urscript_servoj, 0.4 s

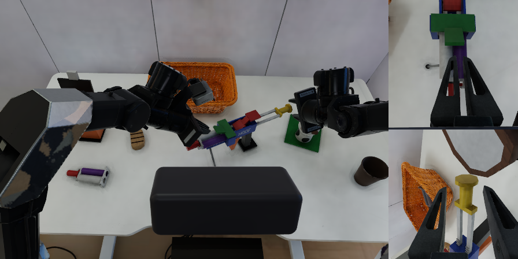R joints 10 114 -57 -12 2 79, 449 -251 138, 71 15 -69, -63 -30 -71, 39. L joints -36 118 -78 7 -24 18, 348 -2 172, 27 -68 -68, -91 -42 6, 9. Camera -39 20 694, 59 1 -80, 1 -100 0
servoj([0.1752, 1.9906, -1.0006, -0.2134, 0.0345, 1.3849]) # right
rq_move(151) # right
servoj([-0.6234, 2.0638, -1.3571, 0.1263, -0.4237, 0.3179]) # left
rq_move(231) # left

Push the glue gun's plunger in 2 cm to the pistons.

servoj([0.1788, 2.0922, -1.0495, -0.2542, 0.0254, 1.3954]) # right
rq_move(216) # right
servoj([-0.3891, 1.9735, -0.8360, -0.2892, -0.7951, 0.2282]) # left
rq_move(171) # left
